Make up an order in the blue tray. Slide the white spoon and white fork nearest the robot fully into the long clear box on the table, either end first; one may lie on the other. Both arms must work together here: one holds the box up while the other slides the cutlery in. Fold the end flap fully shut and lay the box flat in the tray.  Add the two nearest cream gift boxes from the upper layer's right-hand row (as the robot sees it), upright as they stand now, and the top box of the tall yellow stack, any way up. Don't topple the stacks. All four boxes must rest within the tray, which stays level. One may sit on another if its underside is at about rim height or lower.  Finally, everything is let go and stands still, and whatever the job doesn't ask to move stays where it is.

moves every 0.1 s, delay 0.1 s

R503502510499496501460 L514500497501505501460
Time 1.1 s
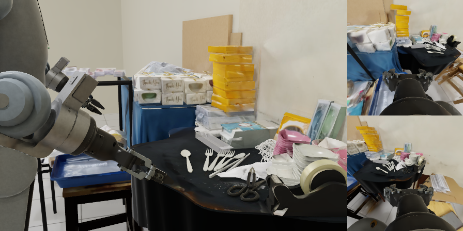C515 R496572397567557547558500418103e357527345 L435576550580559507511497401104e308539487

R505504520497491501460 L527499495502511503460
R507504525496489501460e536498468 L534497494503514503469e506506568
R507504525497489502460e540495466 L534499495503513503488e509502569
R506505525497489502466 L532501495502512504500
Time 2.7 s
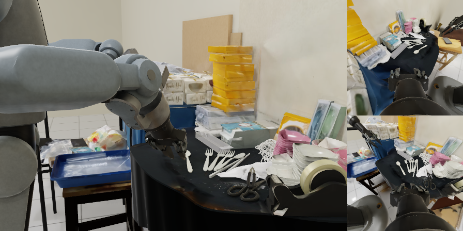C515 R505578436527573563594496465028e429514318 L486575539555576465442505419063e354519572

R510503522497490501500 L536497499502511503500e553503507
R511503524497490501500e535517520 L536497499503512503500
R511502525497490501500e536514522 L536496498503512503500
R512503523496490501500 L535499498502511503500
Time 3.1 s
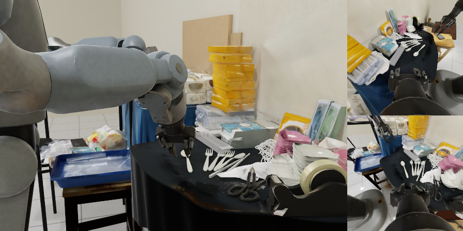C515 R508580446513577562598497483028e447517325 L501575536543580458425505433063e379522574

R510503524497490502500 L535501498502511503500
R510505523497491501500 L534505498502511503500
R511507523497491501500 L534506498502510503500
R508510523498492501500 L532511497503509503500e550486489
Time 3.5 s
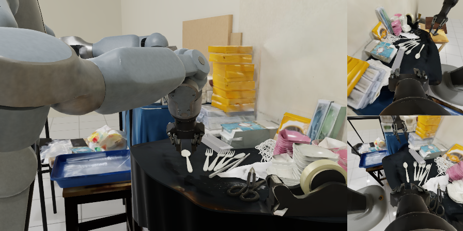C515 R511583456502580560600499498028e460521335 L515576533531583454415503448063e400520570

R508512521498494501500 L531513497503509503500e548484487
R504515517498496501500e518502518 L527514498502508503500
R504513514499497500500e514499513 L522514500501506503500
R503512509 L516513501501504502500
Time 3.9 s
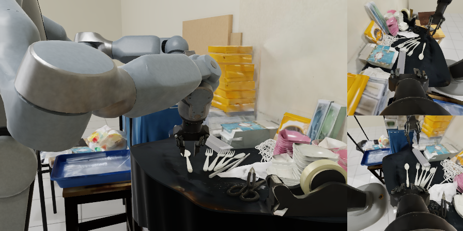C515 R513588463497581558600500505028e467524342 L526582530522585452408501460063e417517565

R502507505 L509507502
R501506504 L507506501501501501500e511490497
R501507505e506496504 L507507500501502501500e513488496
R500507505499499500500e507495504 L509506499
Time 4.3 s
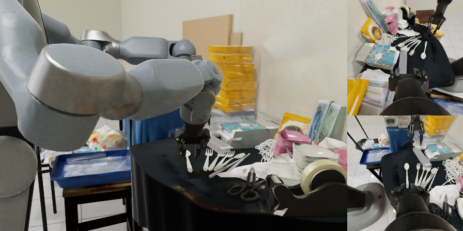C515 R513590466497581558600500505028e469524344 L529585530520586452407500462063e423515562

R501506502 L507505501501501501500
R501504502 L506504501
R500505502 L505503500500501500500
R501505502 L504504500500501500500
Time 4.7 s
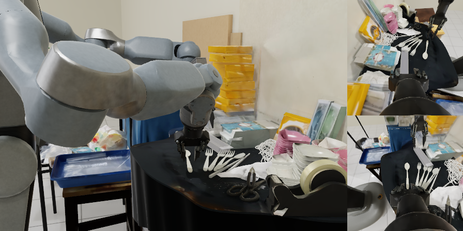C515 R513592467497582557600500506028e470523346 L531587529518586453407500464063e428513559

R500506502e505493501 L504505500501502501500e509490497
R500505502e506491500 L504503499e509488497
R502502499 L504500503
L501500502
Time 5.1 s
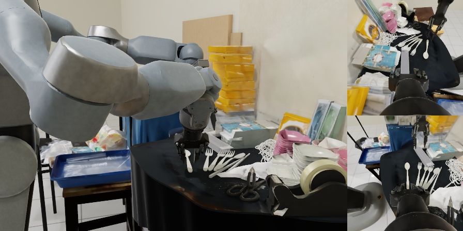C515 R513594468497582557600500506028e472522346 L533588529517587453406499466063e430511557

hold
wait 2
R500501500 L502502500502500500500
R500502500 L503504500504500501500
L503503499504500501500
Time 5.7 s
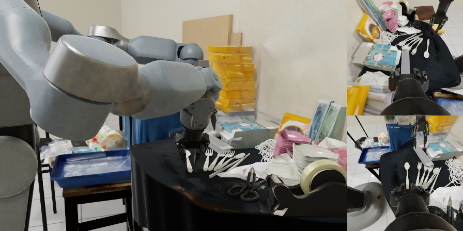C515 R513594468497582557600500506028e472521346 L533589529516588455406500466063e431511557

R500502500 L504503499503500501500
R500503500e504492499 L503505501503500501500
R499503500e505490499 L502505500503500501500e507492497
R501502498 L501505501e505492499
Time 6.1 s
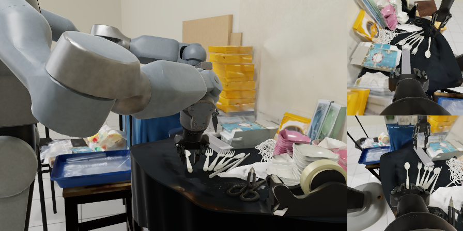C515 R513595468496582557600500506028e473520346 L534591528515590458406500466063e433510555

R501501499500499500500 L501505503
R500502500 L501505501
R501502500 L500505500
R500502500e504493500 L499507500
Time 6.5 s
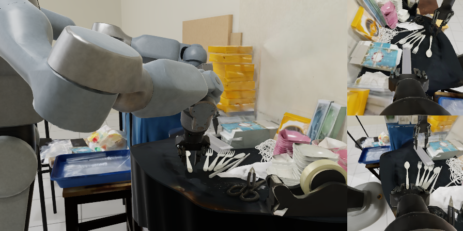C515 R513595467496582557600500507028e473519346 L535592529515590460406500466063e434508555

R500502500e505491500 L499508500
R501502499 L499508499
R501502500 L499508499
R500502500 L499507500e503497498
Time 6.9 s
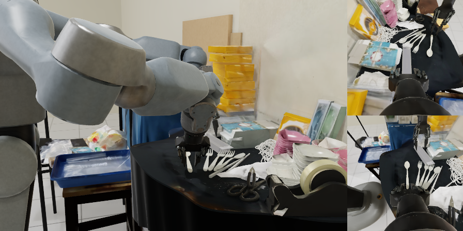C515 R513596467496582557600500507028e475517346 L534595529515590460406500466063e434509555

R500503500 L499505500e503495499
R499504500e504494501 L501501502
R499505500e504493501 L502498501
R501504500
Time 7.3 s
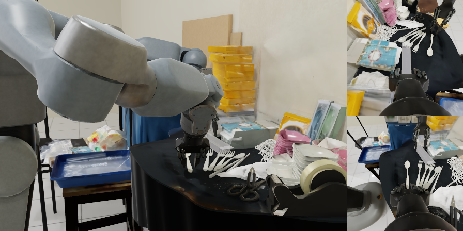C515 R513598467496582557600500507028e475516346 L534596529515590460406500466063e435508555

R501503500
R500504501
R499504501
R499505500e504495501
